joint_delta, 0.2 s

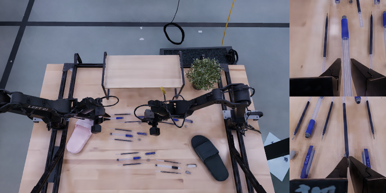R joints -2 112 56 11 -4 -4, 10 17 41, -3 71 -70, 100 5 1, 1. L joints 9 59 11 1 3 3, 24 201 47, 3 -69 -73, -100 -5 0, 9. Camera -300 20 1051, 41 -1 -91, 0 -100 1

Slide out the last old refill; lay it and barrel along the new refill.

R502525535488502503499 L504558513542504503491
